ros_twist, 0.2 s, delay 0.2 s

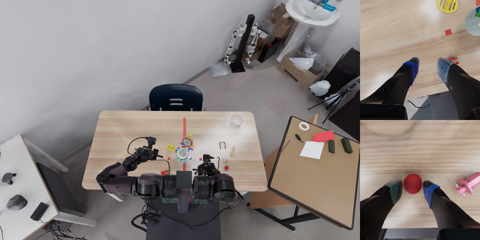R 198 -133 15, 16 1 -99, -3 -100 -1, 27. L 261 195 185, 40 -11 -91, -27 -96 0, 25. Camera -195 22 1337, 51 1 -86, 2 -100 0

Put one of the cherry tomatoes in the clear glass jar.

right_twist: {linear: {x: 0.000, y: 0.000, z: 0.000}, angular: {x: 0.00, y: 0.00, z: 0.00}}
right_gripper: {position: 0.021}
left_twist: {linear: {x: 0.000, y: 0.000, z: 0.000}, angular: {x: 0.00, y: 0.00, z: 0.00}}
left_gripper: {position: 0.024}
